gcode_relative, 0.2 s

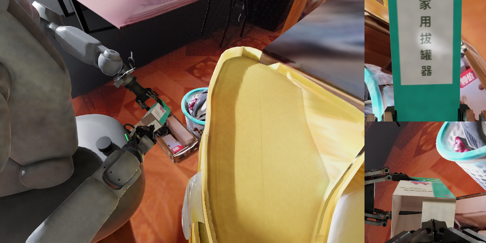R 309 -11 306, 50 73 -47, 45 -68 -57, 0. L 371 102 260, 48 -51 -72, -75 18 -63, 59. Camera 224 -483 918, 26 56 -78, 91 -42 0

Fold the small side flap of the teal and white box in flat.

T1 G91 G1 X-1.2 Y-1.0 Z0.0
T2 G91 G1 X1.6 Y1.7 Z0.0 A0.1 B-0.2 C0.1 S19.2
